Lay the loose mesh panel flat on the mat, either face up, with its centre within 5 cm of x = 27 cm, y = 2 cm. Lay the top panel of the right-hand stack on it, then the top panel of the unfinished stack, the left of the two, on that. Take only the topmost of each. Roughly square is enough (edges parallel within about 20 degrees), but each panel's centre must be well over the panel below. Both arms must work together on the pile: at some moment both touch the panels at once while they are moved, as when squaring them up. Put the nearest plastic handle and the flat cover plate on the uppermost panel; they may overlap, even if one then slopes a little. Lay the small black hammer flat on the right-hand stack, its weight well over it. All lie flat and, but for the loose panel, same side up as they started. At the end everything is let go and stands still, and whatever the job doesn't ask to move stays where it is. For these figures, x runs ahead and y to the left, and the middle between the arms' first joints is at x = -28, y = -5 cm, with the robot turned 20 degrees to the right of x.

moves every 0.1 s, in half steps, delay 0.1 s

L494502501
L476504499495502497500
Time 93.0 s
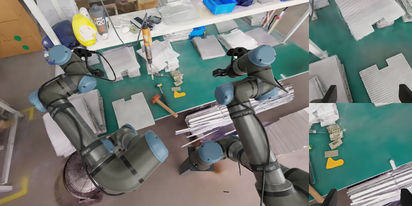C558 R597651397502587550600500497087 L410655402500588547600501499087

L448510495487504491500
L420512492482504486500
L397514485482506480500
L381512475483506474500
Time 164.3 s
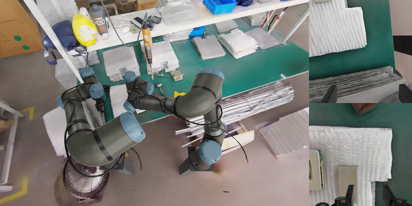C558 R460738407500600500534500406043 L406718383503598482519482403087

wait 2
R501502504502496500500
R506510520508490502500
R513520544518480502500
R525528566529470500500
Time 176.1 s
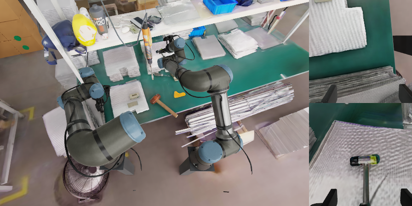C558 R521714533470571564590500543087 L406718383503598482519482403087

hold
hold
hold
hold
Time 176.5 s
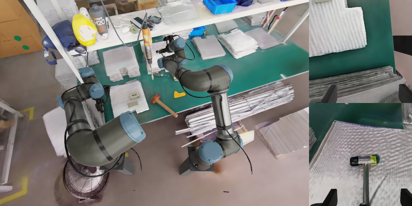C558 R521713533470571564590500543087 L406718383503598482519482403087

hold
hold
hold
hold
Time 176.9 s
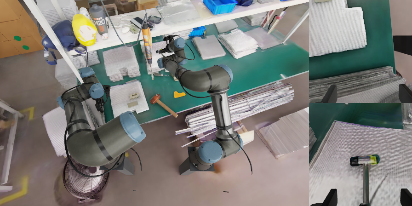C558 R521713533470571564590500543087 L406718383503598482519482403087

done
